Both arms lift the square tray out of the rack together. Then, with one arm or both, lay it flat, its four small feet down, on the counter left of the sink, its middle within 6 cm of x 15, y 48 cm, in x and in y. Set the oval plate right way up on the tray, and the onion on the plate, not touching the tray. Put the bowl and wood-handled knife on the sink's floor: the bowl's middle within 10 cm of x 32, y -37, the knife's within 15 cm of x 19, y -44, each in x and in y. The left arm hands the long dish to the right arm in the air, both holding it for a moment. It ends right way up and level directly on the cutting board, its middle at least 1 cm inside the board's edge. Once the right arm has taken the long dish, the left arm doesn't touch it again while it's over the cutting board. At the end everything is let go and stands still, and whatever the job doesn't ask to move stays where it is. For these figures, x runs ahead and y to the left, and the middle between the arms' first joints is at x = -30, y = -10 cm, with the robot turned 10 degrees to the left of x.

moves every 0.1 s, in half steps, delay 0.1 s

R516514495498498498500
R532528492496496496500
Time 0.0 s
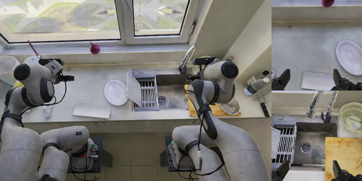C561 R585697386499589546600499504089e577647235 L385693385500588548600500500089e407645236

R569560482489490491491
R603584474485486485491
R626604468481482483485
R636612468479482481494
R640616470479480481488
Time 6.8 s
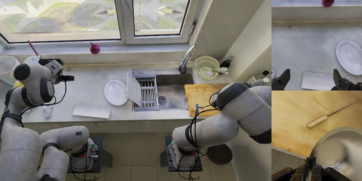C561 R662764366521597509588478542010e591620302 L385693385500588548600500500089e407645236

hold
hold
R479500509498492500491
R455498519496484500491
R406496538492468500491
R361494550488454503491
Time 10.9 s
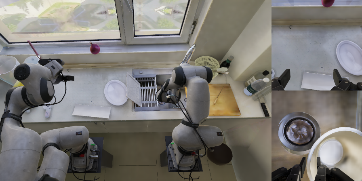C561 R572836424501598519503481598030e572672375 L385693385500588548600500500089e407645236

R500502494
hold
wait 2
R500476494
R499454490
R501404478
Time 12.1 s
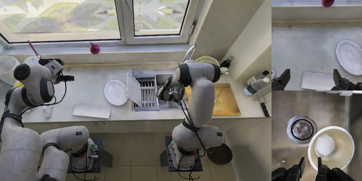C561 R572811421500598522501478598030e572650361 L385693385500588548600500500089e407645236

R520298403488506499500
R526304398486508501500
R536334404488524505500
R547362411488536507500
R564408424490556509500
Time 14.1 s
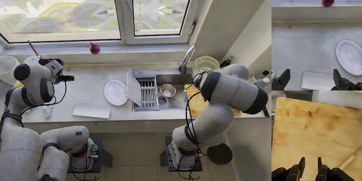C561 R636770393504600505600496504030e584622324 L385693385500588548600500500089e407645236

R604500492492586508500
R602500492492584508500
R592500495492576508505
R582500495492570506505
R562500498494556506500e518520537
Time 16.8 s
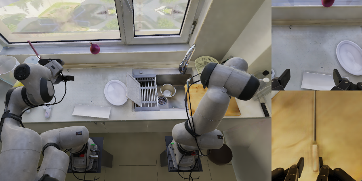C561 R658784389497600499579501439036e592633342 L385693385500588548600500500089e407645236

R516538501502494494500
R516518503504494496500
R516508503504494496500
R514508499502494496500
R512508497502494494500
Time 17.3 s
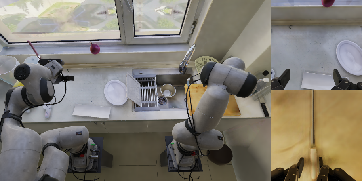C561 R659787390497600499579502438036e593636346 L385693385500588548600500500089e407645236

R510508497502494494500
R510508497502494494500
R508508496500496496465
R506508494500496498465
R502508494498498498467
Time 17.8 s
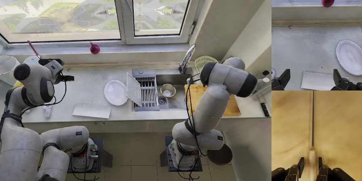C561 R660787390499600501580501440024e594636346 L385693385500588548600500500089e407645236

R500500500500500500476
R500500500500500500485
R500500500500500500488
R498500500500500500488
R500500500500500500488
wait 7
R498482500
R498466500
R498440500
R498412500498500500490
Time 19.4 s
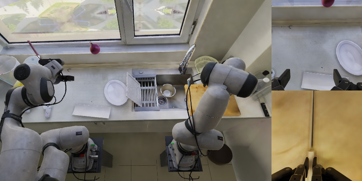C561 R662787390500600501580500440012e593635345 L385693385500588548600500500089e407645236

R494406500
R488408501
R484430497
R481452491
R481468489
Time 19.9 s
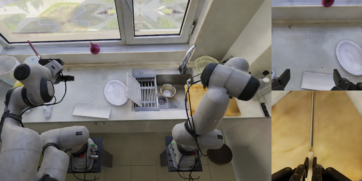C561 R663776391501600501581500441012e591632341 L385693385500588548600500500089e407645236

R481476487496502504490
R483476487
R483476489
R485476491
R488482495
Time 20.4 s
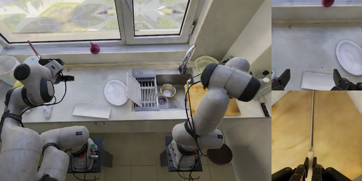C561 R662775390500600500581500441012e591631339 L385693385500588548600500500089e407645236

R492488496
R498496498
hold
R504504500
R504504502
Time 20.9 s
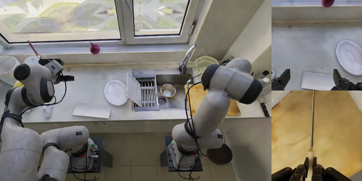C561 R660773390499600500580501440012e589629336 L385693385500588548600500500089e406645236

R504504502
R504504502
R504504502
R504504502
R504504502
R504504502
R482504503 L502508500496506500500
R460502506 L504518500494510498500
R408500509502498496490 L508530502490518499500
R364496510506498496490 L510540501486526497500
R330488510510496495490 L516554501480534495492
R310482509512496497490 L518562503476540493492
R306478505514498497490 L518568503474544494490
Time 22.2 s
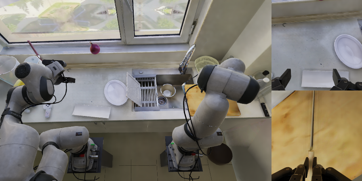C561 R639775393503600498582497443012e584626332 L386701385507591540599498486081e402640241

R306476503514498499490 L516566507472546494500
R308476501516498501490 L514564507470546494492
R310478503516498501490 L513564509470548496500
R310480505514498501490 L513564509470548496493
R308480507514498501490 L511564509470548496500
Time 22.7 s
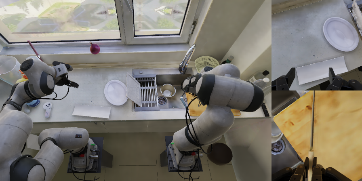C561 R604773395506600502583497445012e579621321 L390715385519596522592491461072e393631253

R312484507512500501490 L511564509470548496492
R316486509512500501490 L509564510470548496500
R342506507510502501490 L511564511470548494492
R366526508508504502490 L511564511470548494500
R408568507502508504490 L511564511470546494493
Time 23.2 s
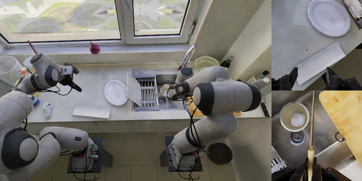C561 R571773397506600508584499446012e573621320 L393728385524597499577481439059e388622273

R440606510498512504490 L513564511469546492500
R471650512494518506490 L513564513469546492493
R491680517492518506490 L513564513469546492500
R505700522490518505490 L513566513469546492493
R513708523490518507490 L513566513469546492500
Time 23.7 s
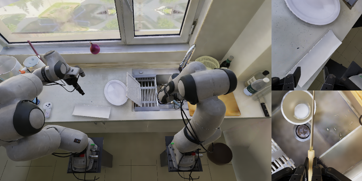C561 R562795396503600504578500437012e565631340 L395741385523594476557467424051e390619297

R514710525492518506490 L513566513469546492492
R509708523494516508490 L513566513469546492500
R507692522496510506490 L513566513469546492492
R507676520500506504490 L513566515469546492500
R503644520 L515566515469546492493
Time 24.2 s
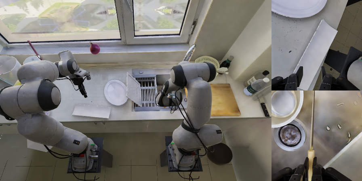C561 R565829397501600498572498430012e565657367 L397754385515588455533452419039e398622320

R499616518 L517566515469546492500
R497580516 L517564513469544492494
R497554516 L517562513471544492500
R499530514 L513554513474540494494
R501512512 L509548512476536493500
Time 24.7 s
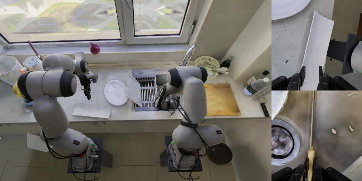C561 R565845398501600498571498430012e566674376 L401767386504579439510439422032e406630340

R501504510 L503536510478532495495
R500500508 L498528508480528497500
R500498506502500504518 L494520508484524497500
R502498504502500504518 L494514506486522499500
R502498504502498502518 L494504504490516499500
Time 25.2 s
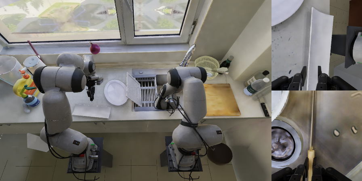C561 R565846399500600499571499430020e566675376 L402774387496573431498431427027e411638350

R502498502502498502510 L494496504492512498500
L494490502494508498500
L492486502496508500500
L492486500496506500500
L492488498496506500500
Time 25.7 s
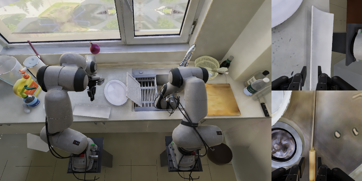C561 R565846400499600500572501430031e568675376 L402775388494571430495430429027e412640352

L496490500
L498494500
hold
hold
hold
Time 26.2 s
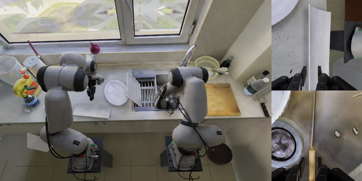C561 R565846399499600500572501430031e568674376 L401774388493570429494429430027e412641352

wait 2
R502476500 L499518490
R502452500 L499534482
R502398500 L498558468
R502348500 L498580458502502498500
R500306496 L500578460
R499282488 L500568464
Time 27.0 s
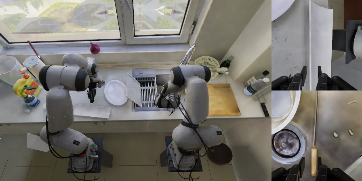C561 R565833401499600502571502430031e568663369 L401782383491569428493428431027e412643354

R499272480494500502500 L501544478
R502272472496500504500 L503524490506496498500
R506276460501500518500 L504510498506496498500
R511282449508502530500 L506506500506496498500
R517302445510502537500 L506506500506496498500
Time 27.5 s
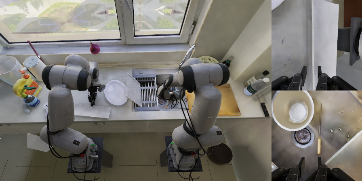C561 R563796401492600504570509429031e570634345 L401787380490568428493427432027e413645356

R527320448512500537500 L506506500506496498500
R523358457512498529500 L503504484506496498500
R510392467509498521500 L502502470504496498500
R497434476507498514500 L504498464
R491462483502498508500 L504494466
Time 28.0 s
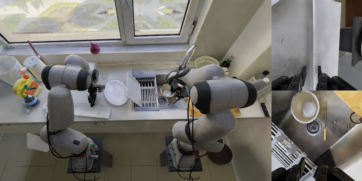C561 R568772396474596511566526430031e573620318 L400788378491570429493428431027e413644355

R491480488 L507492476
R492488492 L507494486
R492490496 L508494492502498498472
R492490498 L506494496502498498472
R494490500 L506494498502498500476
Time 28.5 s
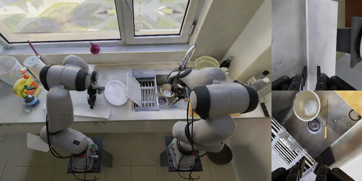C561 R567771394472596511566527430031e571619313 L400788376491570429492429430015e412643354

R496490502 L506494498502498500485
R498492502 L506496498502498500487
R498496502 L504498498500498500488
L504502500500498500489
L504504500
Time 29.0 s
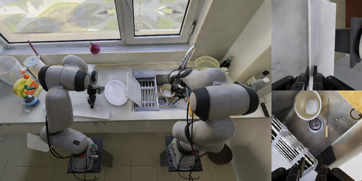C561 R567769394471595511566528431031e571619312 L400787375492570429492429430011e412641353

L502504500
L502504500
L502504500
L502484500
L502462500
L502428500486498503490
L502396500474498504490
L498398504470500504493
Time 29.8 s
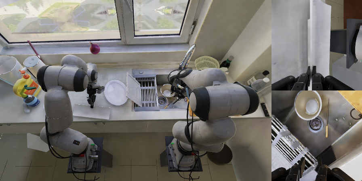C561 R567769394471595511566528431031e571619312 L401781374493567426493426433005e411640352

L492408508470500506494
L488434509478502505494
L486456507484502507494
L484472505488504507494
L484478503490504507494
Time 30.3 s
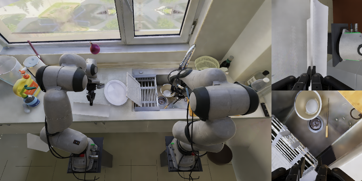C561 R567769394471595511566528430031e571619312 L403772375494561421493421440005e411640351

L484478503490504507494
L484478503490504507494
L482480505492504506494
L486486503494502504494
L492492500
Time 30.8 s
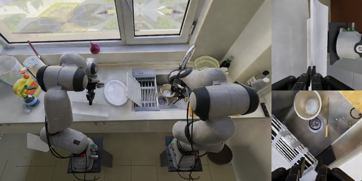C561 R567769394471595511566528430031e571619312 L401770375492558419494419442005e411641352

L496496498
hold
hold
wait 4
R488484503 L506490502500492500494
R476466503 L512480505498482498494
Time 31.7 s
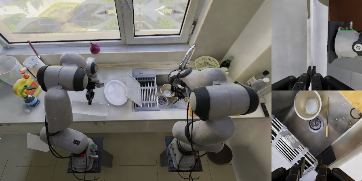C561 R567769394471595511566528430031e570619311 L401770375492557418495418443005e410641353

R450430505 L529456516498462496494
R428398502 L544436525496444494494
R406374500502494502500 L552420535498430492494
R394362496506490504500 L554410539497424490494
R383372495511484511500 L557404541497420490494
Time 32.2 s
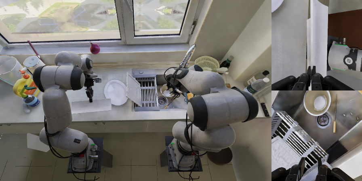C561 R553755398468594512565531431031e566618301 L406760379517553417511415448005e406640352

R379386493515478519500 L560402541497420490494
R374412497520472533500 L567406542497420490494
R370434502524466541500 L575410542498420492494
R376456507529460548500 L593424543496418492494
R380470511531456552500 L609434542495418490494
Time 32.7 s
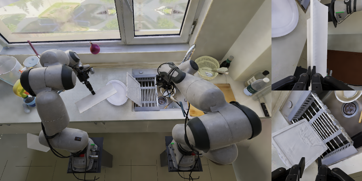C561 R529738400450585518567551446031e565619290 L417744388557549434530413461005e399634346

R381480515533454552500 L631452546495418490494
R381486521533454554500 L647470551496416494494
R383488525533456552500 L660484555496416496494
R385490527533458550500 L665492554496418496494
R399492528531462544505 L649494547496426496494
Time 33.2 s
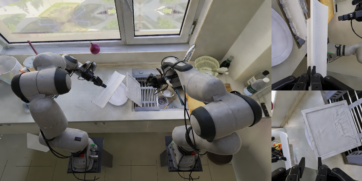C561 R506734401421559515555580476031e568618301 L444738399584543466539410482005e399628336

R409494527528466540505 L627494541496434498494
R429496524524474533500 L588494533496446500494
R445496519520480525500 L558494527498456500494
R467498514513486515500 L525492519500468500494
R482496507511490509500 L505494514500476502494
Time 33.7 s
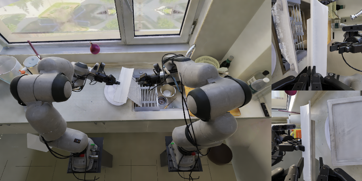C561 R494733404409541508541591493036e568620316 L464738404591540487540408495005e402625330

R490494505508494506500 L493496512502482502494
R496494502506496504500 L491496513502484502494
R496494500506496504500 L493496512502486502494
R496494498506496504500 L493496512502486502495
R498496498 L492496508502488502494
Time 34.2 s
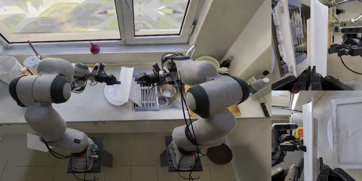C561 R493733405408539507539592496036e568620319 L464738406591541491541409497005e402624328

L496496502500492500495
L498496500
hold
hold
hold
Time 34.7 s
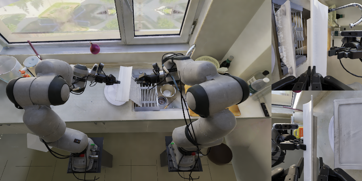C561 R492733405408539507538592498036e569620319 L463737406591541495541409498005e402623326

L500502504
L500502504
L500502504
L500502504
L500502504
L500502504
R486506501 L500502504
R472510502498498502500 L500502504
R456518503
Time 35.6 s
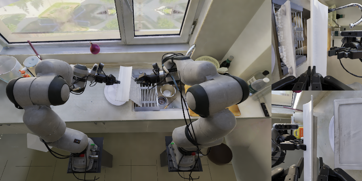C561 R491732405408538507538593497036e568621320 L463737406591541495541409498005e402623326

R446526505496496502500
R446528505
R452528507
R460526508
R467524510
